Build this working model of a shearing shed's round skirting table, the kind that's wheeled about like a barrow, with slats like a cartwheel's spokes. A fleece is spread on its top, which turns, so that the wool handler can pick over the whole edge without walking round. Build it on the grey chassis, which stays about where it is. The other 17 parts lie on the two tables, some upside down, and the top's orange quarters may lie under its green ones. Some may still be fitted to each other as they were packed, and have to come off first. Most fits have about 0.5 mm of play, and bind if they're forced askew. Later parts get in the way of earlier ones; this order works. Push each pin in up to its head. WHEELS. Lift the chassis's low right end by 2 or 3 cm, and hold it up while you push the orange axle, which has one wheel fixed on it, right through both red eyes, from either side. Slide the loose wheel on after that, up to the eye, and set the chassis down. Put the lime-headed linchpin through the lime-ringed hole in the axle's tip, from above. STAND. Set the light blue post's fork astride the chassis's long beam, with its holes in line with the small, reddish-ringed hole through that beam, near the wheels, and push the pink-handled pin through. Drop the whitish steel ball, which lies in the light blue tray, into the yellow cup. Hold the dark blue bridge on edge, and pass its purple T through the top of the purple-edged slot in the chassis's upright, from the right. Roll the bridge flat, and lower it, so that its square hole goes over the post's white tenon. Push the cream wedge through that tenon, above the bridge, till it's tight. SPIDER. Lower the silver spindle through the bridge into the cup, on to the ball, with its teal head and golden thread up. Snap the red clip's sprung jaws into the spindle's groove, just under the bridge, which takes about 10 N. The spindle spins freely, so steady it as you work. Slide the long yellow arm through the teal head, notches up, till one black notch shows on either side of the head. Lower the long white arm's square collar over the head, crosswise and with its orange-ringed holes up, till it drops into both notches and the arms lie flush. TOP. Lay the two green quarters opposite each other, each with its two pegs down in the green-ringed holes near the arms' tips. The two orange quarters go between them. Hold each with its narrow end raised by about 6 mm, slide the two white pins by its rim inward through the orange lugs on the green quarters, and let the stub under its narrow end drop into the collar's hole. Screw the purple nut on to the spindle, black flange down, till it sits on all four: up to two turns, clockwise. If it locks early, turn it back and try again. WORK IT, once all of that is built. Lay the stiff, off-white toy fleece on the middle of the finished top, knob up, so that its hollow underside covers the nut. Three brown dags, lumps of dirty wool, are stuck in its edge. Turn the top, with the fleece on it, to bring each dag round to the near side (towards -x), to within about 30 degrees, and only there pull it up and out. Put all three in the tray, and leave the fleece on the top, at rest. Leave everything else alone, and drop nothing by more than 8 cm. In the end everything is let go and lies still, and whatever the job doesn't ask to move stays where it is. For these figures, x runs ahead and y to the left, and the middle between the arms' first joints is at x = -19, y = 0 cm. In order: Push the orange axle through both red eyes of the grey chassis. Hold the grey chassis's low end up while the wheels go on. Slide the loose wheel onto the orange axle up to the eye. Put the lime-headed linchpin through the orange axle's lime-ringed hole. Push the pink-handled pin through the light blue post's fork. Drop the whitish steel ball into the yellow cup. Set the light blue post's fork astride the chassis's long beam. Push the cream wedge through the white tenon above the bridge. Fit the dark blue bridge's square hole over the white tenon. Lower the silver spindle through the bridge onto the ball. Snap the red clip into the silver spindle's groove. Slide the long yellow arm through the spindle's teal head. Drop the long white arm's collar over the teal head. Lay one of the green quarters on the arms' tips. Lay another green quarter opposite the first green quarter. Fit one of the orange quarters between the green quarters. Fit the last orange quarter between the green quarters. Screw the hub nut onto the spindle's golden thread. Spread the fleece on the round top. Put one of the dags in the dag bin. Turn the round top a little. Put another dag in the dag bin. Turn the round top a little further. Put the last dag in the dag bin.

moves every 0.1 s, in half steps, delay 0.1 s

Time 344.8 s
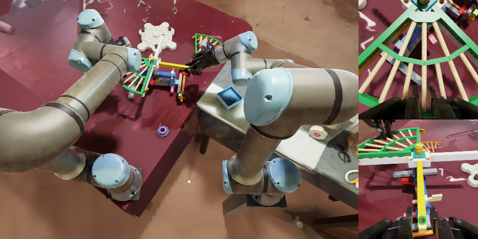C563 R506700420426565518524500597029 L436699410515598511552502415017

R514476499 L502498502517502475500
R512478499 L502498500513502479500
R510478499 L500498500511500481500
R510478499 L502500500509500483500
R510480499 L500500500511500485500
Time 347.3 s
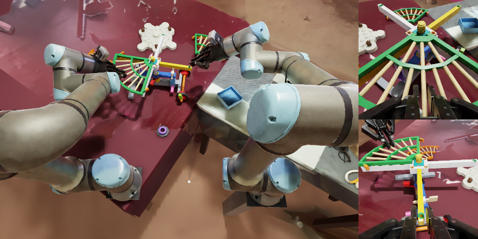C563 R513689419426565518524500597017 L436699411556575536552502415017

R502494502 L500498500507500488500
R500496502 L500498500509500485500
L502500500507500490500
L500500500504500494500
L500500500500500500483
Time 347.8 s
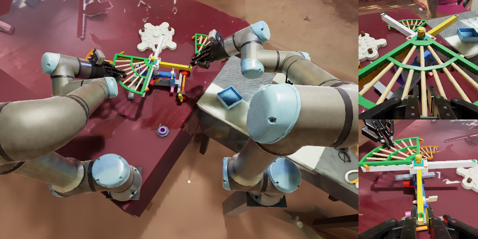C563 R513688419426565518524500597017 L436699411562568540552502415017

L500500500500500500483
L502498500500500500484
L500498500500500500492
L500498500500500500492
L500500500500500500492
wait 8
R502500506
R507502522502498496500
R515508545503494490500
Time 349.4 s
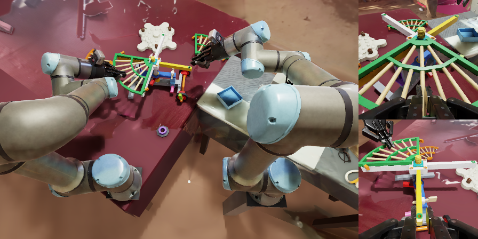C563 R513688420426565519524499597017 L436699411562567540552502415008

R522516569507488482500
R529522590509484477500
R536528606510480473500
R543534620510476469500
R546542630512472465500
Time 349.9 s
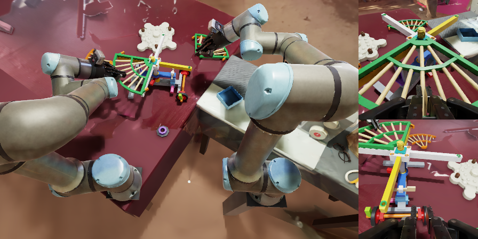C563 R520691438436575516513490599017 L436699411562567540552502415008

R550548637512468461500
R552558637510466461500
R556562635508464459500
R556570629506462462500
R557572623506458462500
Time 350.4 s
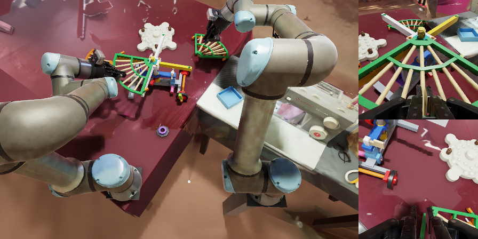C563 R532702469457590510483482597017 L436699411562567540552502415008

R555576613504458464500
R552574601502458464500
R547572589498460466500
R545570576496462468500
R540564562496466472500
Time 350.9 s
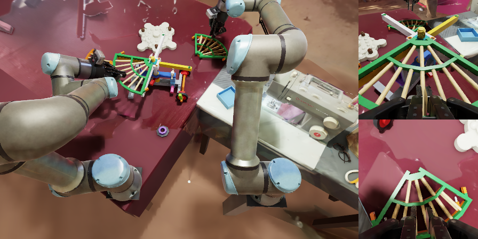C563 R544717493482598502449489585017 L436699411562567540552502415008

R535558548497470478500
R528548536497474482500
R519538525495482486500
R511526513497488490500
R502514504498496496500
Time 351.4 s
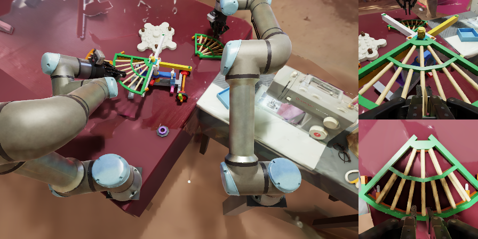C563 R551727503497600498432500574017 L436699411562567540552502415008

R500508498
R498506498
R498506498
R498506498
R498504498
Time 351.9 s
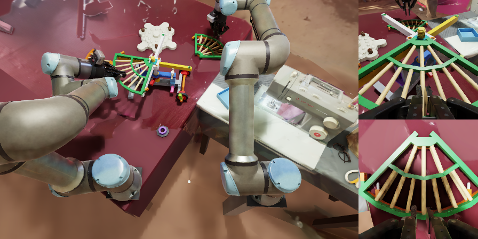C563 R552728504498600498432500573017 L436699411562567540552502415008

R498504498
hold
hold
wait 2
R500512502
R498524506
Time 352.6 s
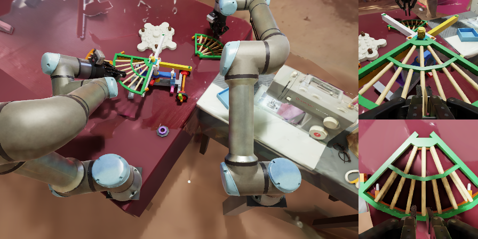C563 R552728503498600498432501573017 L436699411562567540552502415008

R496528508
R496528506500498500500
R496526506
R498530506
R498528504
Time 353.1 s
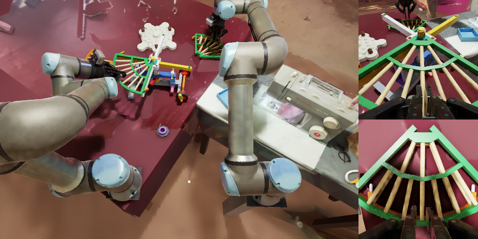C563 R551734505498600497431501572017 L436699411562567540552502415008

R498528502
R498530500
R500522500
R500512502
R500506502
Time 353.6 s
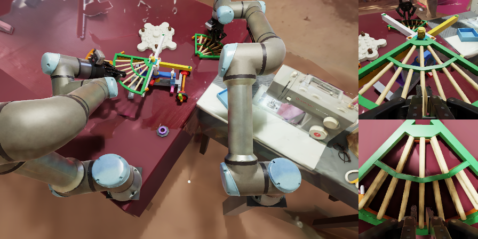C563 R551740505498600497431501572017 L436699411562567540552502415008

R500504502
hold
hold
hold
R500500500502500502483
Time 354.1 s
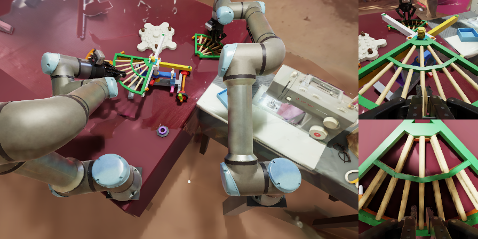C563 R551741505498600497431501572017 L436699411562567540552502415008

R500500500502500502483
R500498500500500502485
R502494502500500500492
R502498502500500500492
R502504500500500500492
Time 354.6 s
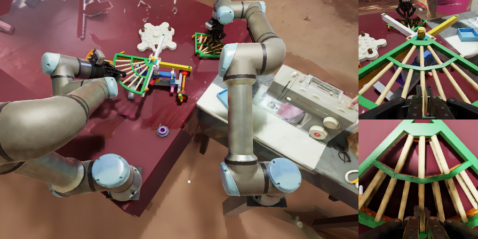C563 R550741505498600498431500572008 L436699411562567540552502415008

hold
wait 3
R500498498
R500496500
R500490500
R500482500
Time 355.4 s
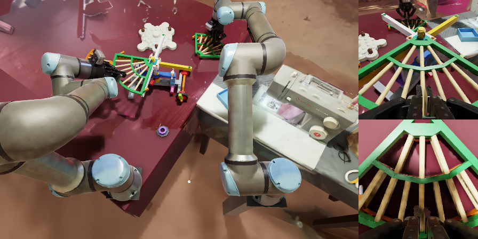C563 R551741505498600498431500572008 L436699411562567540552502415008

R500474500
R500464502
R500470502
R500470502
R500468500
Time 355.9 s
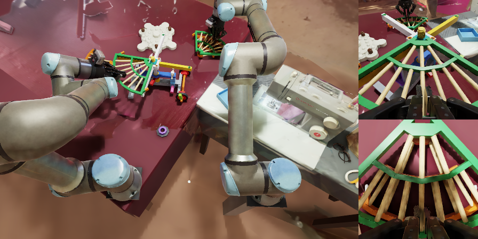C563 R551736505498600497431500572008 L436699411562567540552502415008

R500460502
R500460500
R500468502
R500470500
R500468502
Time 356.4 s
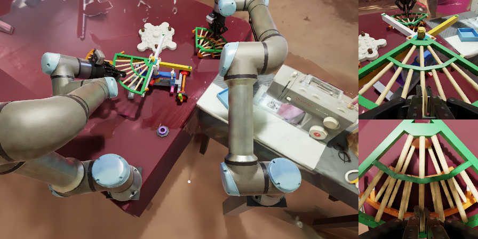C563 R551730505498600497431500572008 L436699411562567540552502415008

R500474502
R500484502
R500494500
R500496500
hold
R500496502
R500496502
hold
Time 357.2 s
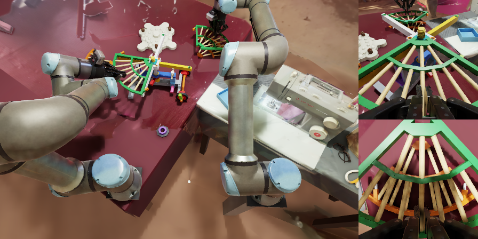C563 R551726505498600497431500572008 L436699411562567540552502415008

hold
hold
R502486492500504498492
R504450472502516498492
R511404441502532494492
R515368411504544494492
